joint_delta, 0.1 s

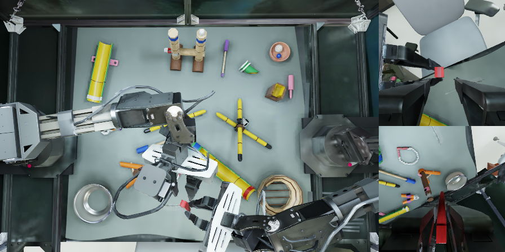R joints 24 -1 6 -20 50 -116, -147 -5 255, -1 63 -78, -86 39 33, 10. L joints 9 20 -23 -54 96 119, -105 9 291, -80 -3 -59, 25 89 -38, 29. Camera 3 -2 854, 7 0 -100, 0 -100 0

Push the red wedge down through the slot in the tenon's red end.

R500500500500500500490 L490483519499485505499
